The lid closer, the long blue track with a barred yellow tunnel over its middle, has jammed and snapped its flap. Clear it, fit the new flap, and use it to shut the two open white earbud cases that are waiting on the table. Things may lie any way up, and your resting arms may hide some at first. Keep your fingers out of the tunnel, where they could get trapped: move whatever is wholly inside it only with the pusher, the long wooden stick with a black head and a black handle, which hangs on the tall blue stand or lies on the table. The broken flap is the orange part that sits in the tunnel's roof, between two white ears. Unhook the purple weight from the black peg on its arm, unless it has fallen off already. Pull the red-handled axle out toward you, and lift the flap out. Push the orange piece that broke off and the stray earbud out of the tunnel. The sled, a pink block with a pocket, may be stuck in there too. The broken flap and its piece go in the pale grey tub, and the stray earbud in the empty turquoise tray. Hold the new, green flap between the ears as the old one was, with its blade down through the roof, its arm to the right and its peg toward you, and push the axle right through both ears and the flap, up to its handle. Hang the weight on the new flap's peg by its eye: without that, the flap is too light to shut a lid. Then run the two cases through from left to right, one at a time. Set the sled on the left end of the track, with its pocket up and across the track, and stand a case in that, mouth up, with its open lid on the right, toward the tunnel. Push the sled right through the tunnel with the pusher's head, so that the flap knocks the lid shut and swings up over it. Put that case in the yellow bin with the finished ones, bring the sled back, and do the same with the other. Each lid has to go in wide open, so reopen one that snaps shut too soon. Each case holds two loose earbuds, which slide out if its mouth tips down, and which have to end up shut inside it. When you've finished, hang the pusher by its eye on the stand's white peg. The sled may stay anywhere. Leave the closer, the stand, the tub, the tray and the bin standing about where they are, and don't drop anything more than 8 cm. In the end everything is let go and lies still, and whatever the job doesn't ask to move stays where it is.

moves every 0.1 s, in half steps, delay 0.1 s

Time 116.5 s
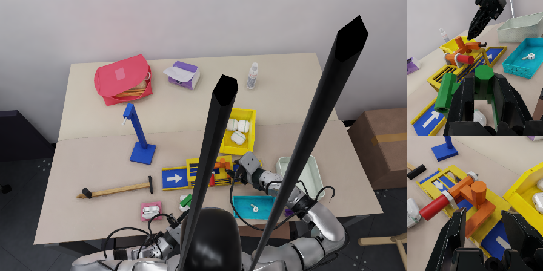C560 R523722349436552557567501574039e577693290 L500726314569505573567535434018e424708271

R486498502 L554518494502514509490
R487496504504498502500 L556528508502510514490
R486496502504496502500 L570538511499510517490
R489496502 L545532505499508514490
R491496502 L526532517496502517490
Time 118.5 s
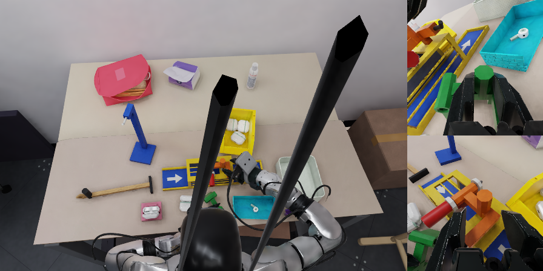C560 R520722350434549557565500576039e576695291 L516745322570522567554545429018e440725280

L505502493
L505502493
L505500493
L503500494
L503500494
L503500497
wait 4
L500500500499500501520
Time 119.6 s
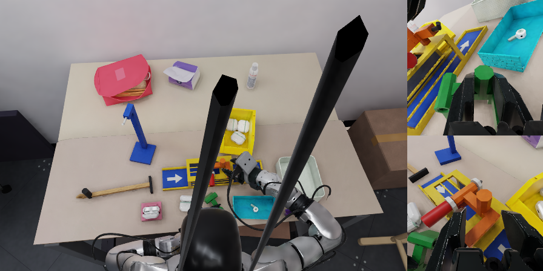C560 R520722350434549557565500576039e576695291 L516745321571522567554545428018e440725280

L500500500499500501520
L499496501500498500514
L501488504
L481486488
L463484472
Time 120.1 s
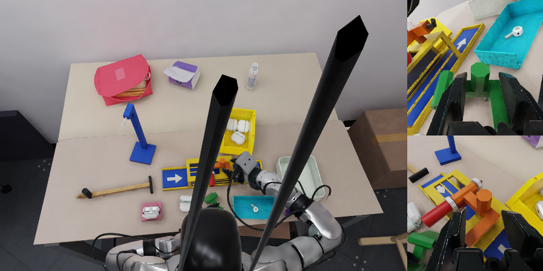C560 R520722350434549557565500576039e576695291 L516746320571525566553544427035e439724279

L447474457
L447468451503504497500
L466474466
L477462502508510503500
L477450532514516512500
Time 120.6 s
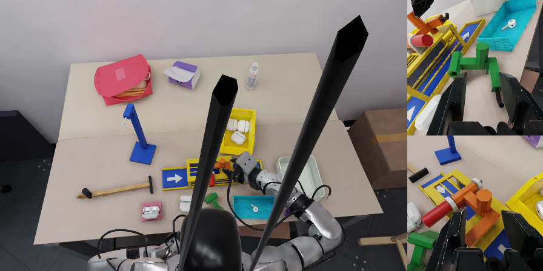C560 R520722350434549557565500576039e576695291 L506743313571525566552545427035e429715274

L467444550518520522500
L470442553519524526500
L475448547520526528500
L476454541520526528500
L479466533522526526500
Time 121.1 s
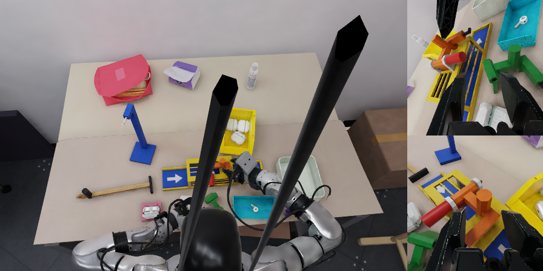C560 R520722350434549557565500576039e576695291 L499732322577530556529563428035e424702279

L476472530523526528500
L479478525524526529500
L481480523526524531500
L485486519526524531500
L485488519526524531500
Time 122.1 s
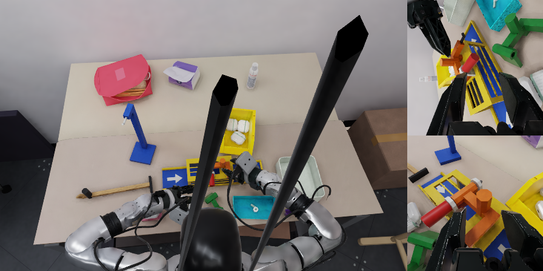C560 R520722350434549557565500576039e576695291 L494727327580549535470582452035e424692284

L503504521528522531500
L507506526527520532500
L510506532527518532500
L513504537526516528500
L511504539522512524500
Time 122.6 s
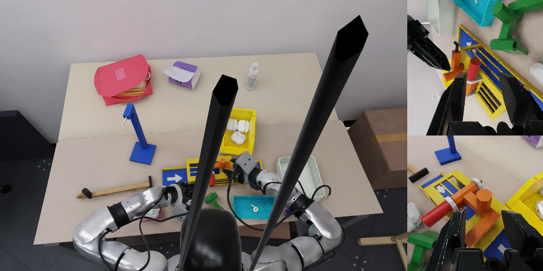C560 R520722350434549557565500576039e576695291 L498729330574560530445580476035e427693290

L510502537519508521500
L504500531514502515500
L502496528511500509500
L502494528510498507500
L505492528510500507500
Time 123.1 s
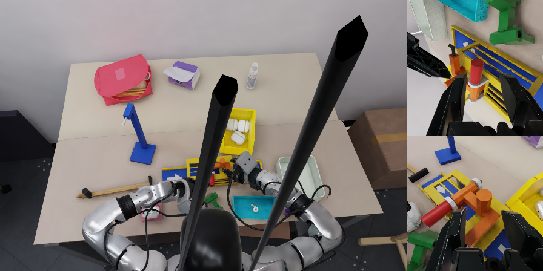C560 R520722350434549557565500576039e576695291 L500730334569566530434574488035e431695296

L506492530510500507500
L506492530510500507500
L503490527508498503500
L498490521507498502500
L495488518506496500500
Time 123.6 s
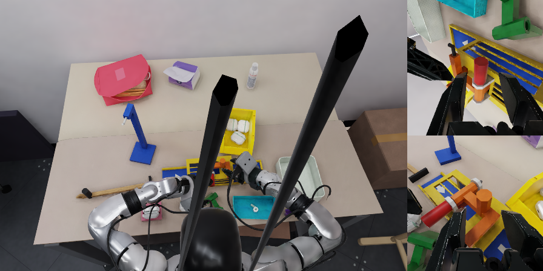C560 R520722350434549557565500576039e576695291 L502731337566568530430571493035e433695299

L498486515
L498486515504496499500
L498486515504496499500
L498488513
L500490508
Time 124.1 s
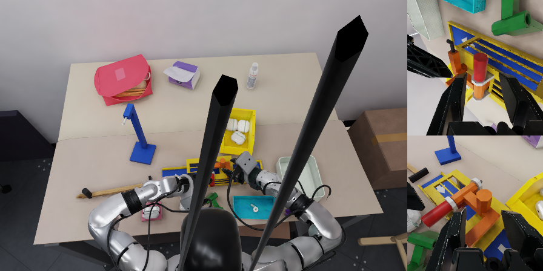C560 R520722350434549557565500576039e576695291 L502731338566568532430571493035e434694299

L500494506
hold
hold
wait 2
R487508512 L511512506
R474516522 L524526514
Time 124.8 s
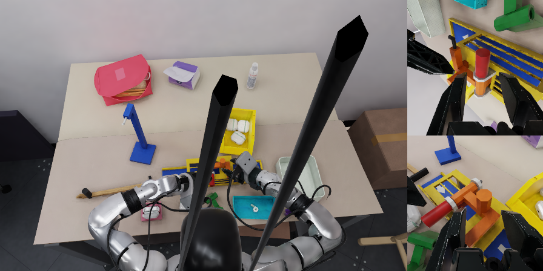C560 R520722350434549557565500576039e576695292 L502730339566568533430571493035e434695300

R471522527 L525532515
R479526522 L518534513
R489518515 L508524509
R494510508 L504516502
R498504504501502499488 L499510499499500501491
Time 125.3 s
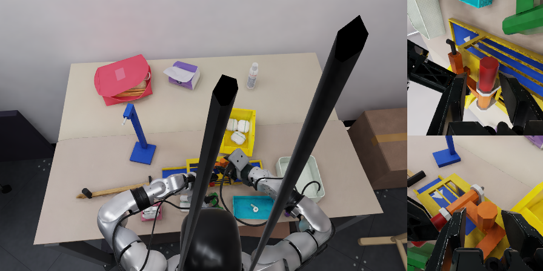C560 R515725354434549557565501576039e572699296 L507734342566567533431572494035e438698303

R496502501501502499488 L500508497497500500491
R496502501500500500492 L500508497497500500494
R494502497 L499508496
L499504496
hold
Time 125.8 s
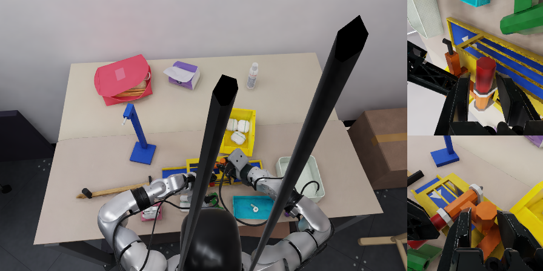C560 R515726354434549557566500575026e572700296 L506735342566567533431572493027e438698303

hold
L500500500500500500481
L500500500500500500481
L500500500500500500490
L500500500500500500491
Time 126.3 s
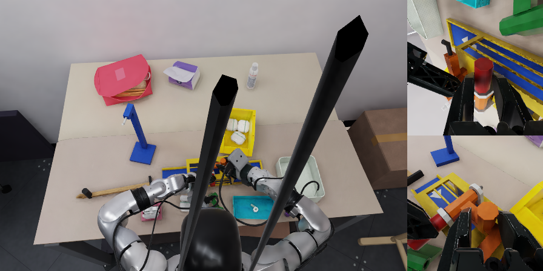C560 R515726354434549557566500575026e572700296 L507735342566568533430571493018e438698303

L500500500500500500491
R500500500500500500481
R500500500500500500481
R500500500500500500490
R499500501500500500490
R499500501500500500490
L501500483
L503502468
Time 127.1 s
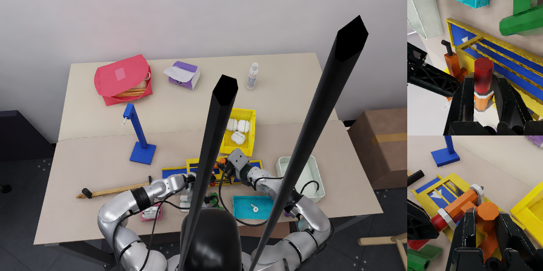C560 R515726354434549557565500576018e572700296 L507735341566568533431572493018e438698303

L503500456
L505500455
L503500453
L505500455
L503500470
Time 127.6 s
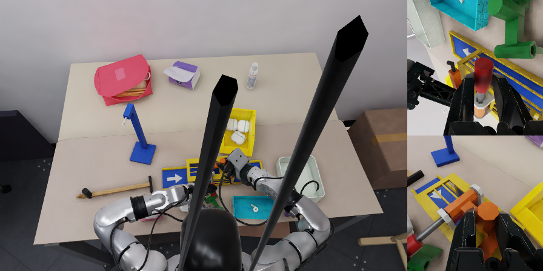C560 R515726354434549557566500576018e572700297 L507735332566567532431572492018e436699300

L502500473
L501500475
L503500470
L502500482
L501502486
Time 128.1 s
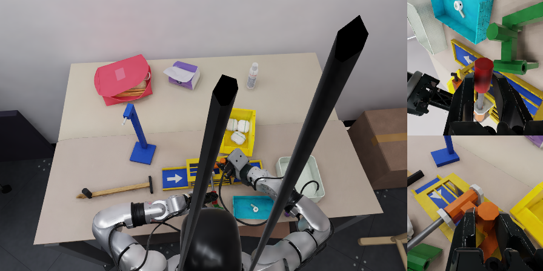C560 R515726354434549557566500576018e572700297 L508735326566567532431572492018e434701298

L501502486
L502502482
L501502480
L501502480
L502502485
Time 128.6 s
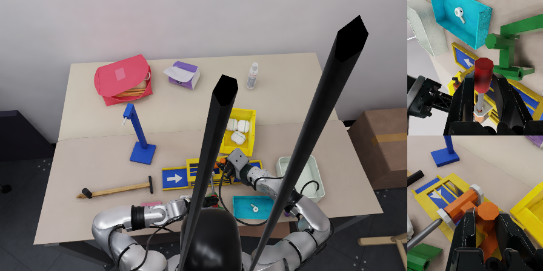C560 R515726354434549557566500576018e572700297 L508735323566567533431572492018e434701298

L500502492
L499502496
L500502497
L500502497e502510496
L502502496e502510496
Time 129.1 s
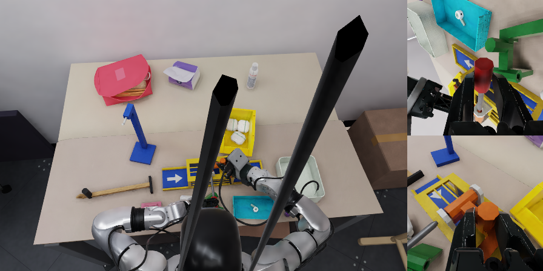C560 R515726354434549557566500575018e572700297 L508735322566568533431572492018e434702297

hold
hold
hold
hold
hold
hold
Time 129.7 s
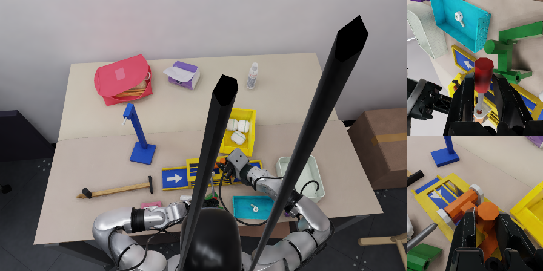C560 R515726354434549557566500575018e572699297 L508735321566568533430571493018e434703297

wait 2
R501484499
R501468499
R499446499
R497434500
R516440496500502503490
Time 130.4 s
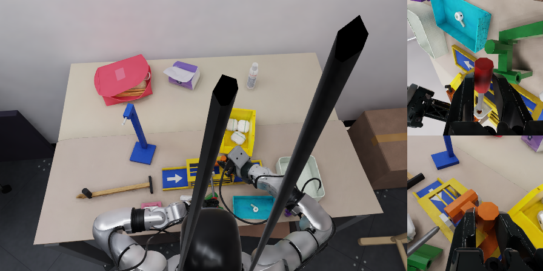C560 R515720354435550557565498576018e573697296 L508735321566568533430572493018e434703297

R533448494497504503490
R556472492497506503490
R567492490496508504490
R577502492497510503490
R551494496501506504490
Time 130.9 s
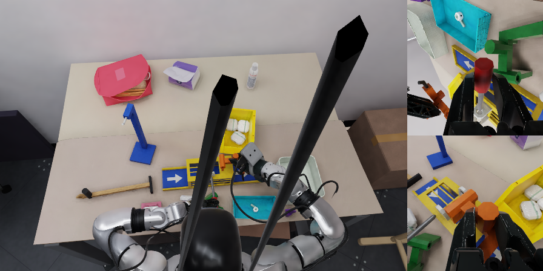C560 R526715353439552559569500572018e577690291 L508735321566568533430572493018e434703297

R551492499501506504490
R565498500498508504490
R584502499496512501490
R558496501500508503490
R558494501499506501490
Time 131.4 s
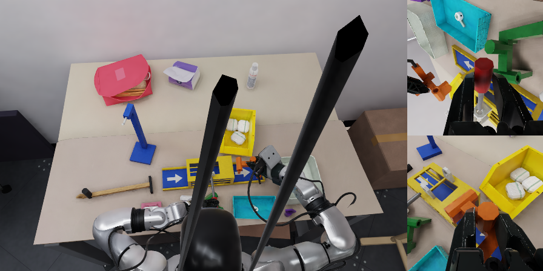C560 R540717351442554560573502568018e580686284 L508735321566568533430572493018e434703297

R568496500499508501490
R586500499496512498490
R565500500497508500490
R565498500496508498490
R577504497492510497490
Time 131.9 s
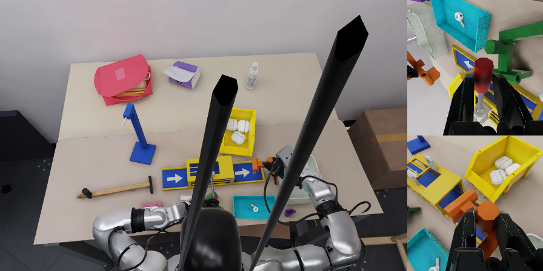C560 R552717351444556561576504565018e580683281 L508735321566568533430572493018e434703297

R594508495490512493490
R571506497493508495490
R572506496491508490490
R579506495488508487490
R594510495485512484490
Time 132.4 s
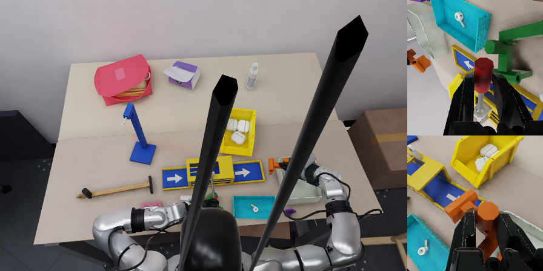C560 R566718350449561560579505561018e580683281 L508735321566568533430572493018e434703297

R572512493486510488490
R570526493492512488490
R570540493496514490490
R571544494500514489490
R550550498500510492490
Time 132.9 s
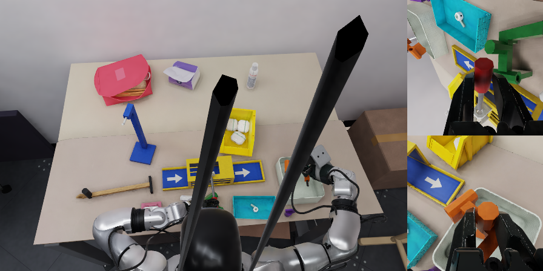C560 R581723350459569560584502554018e580687284 L508735321566568533430572493018e434703297

R530550500500506494490
R515548502
R514538501
R511530500
R510526499
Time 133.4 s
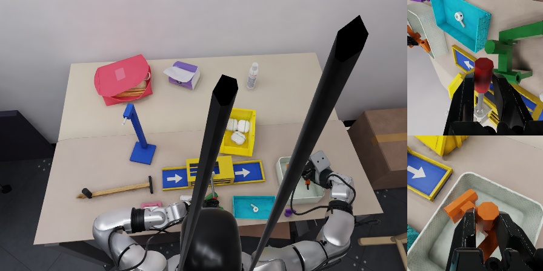C560 R583732351460569561585501553018e579692286 L508735321566568533430572493018e434703297

R508522500
R508520500
R508518500
R507516502
R507516502
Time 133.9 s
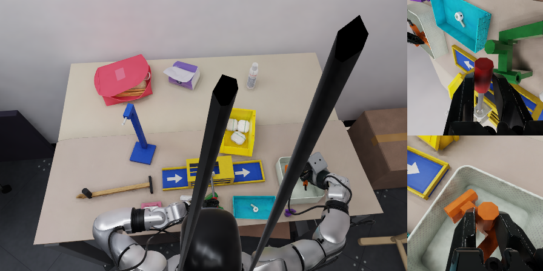C560 R583736352461569561585501553018e578695288 L508735321566568533430572493018e434703297

R507512499
R509508495
R509508495
R509508495
R507510493
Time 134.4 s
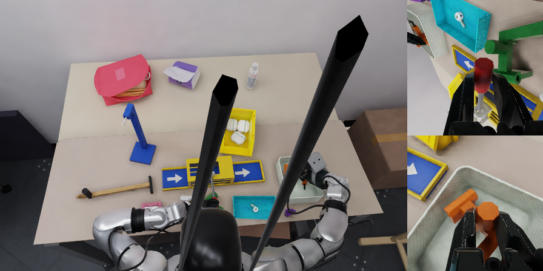C560 R583737353461568562585500553018e577696289 L508735321566568533430572493018e434703297

R509508492
R509508492
R507508493
R507508493
R507508493
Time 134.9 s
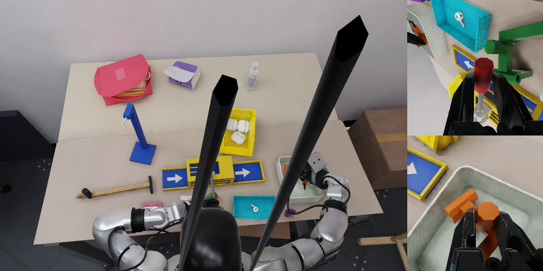C560 R583737353461568562585500553018e577696289 L508735321566568533430572493018e434703297

R506506495
R504504496
R503504497
R501504499
R501504499
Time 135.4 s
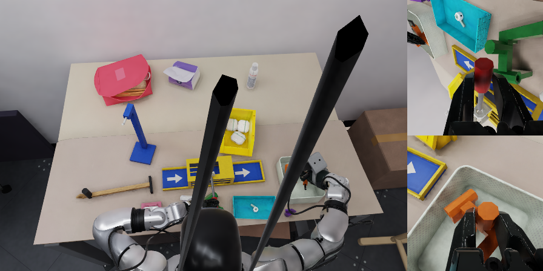C560 R583737353462568562585499553018e577696289 L508735321566568533430572493018e434703297

R501504499
R499504499
R497504500
R497504500
R497504500
R497504500
R497504500
R497504500500498500518 L483486502
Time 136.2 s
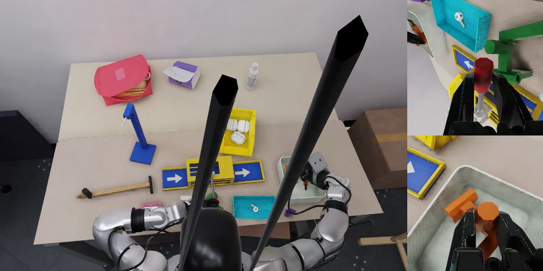C560 R584737353462568562585499552018e577696289 L508735321566568533430572493018e434703297

R497504500500498500518 L466472504
R491494505504496502514 L462466503
R492478512510496502500 L472466499
R500456497507498502500 L476470498
R511436482 L474472502
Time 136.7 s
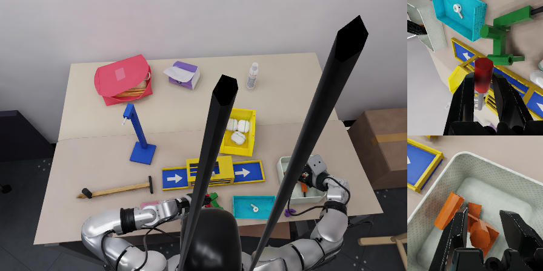C560 R585739351463571560585500552035e578696288 L502730323565568534430571493018e429697293

R506426468506500503500 L476474500
R489430464507498507500 L477474502
R455456466511496509500 L479478503
R426478476518496511500 L480480505
R407496479521494514500 L483482505
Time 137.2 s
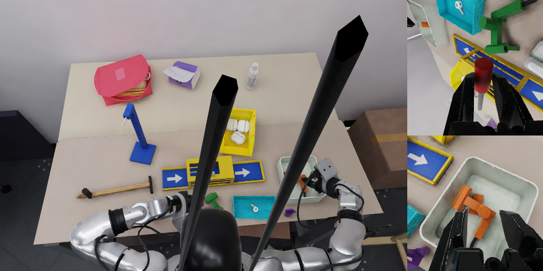C560 R585729342465571561585498552035e581684278 L497725322566568533430571494018e425691288

R434490493519498512500 L488488505
R438496489517498512500 L488490505
R437504479514500509500 L487490507
R426510467514498509500 L483486508
R444506475512500508500 L487490507
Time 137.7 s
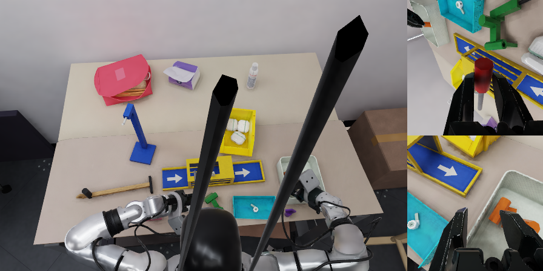C560 R569730337458561567584497555035e580677275 L494723322566568532430571494018e424688286

R444508472511498509500 L488490505
R442510464511496506500 L488490505
R430514456512494508500 L487490507
R442508464511496506500 L490490507
R444504457508494509500 L490490507
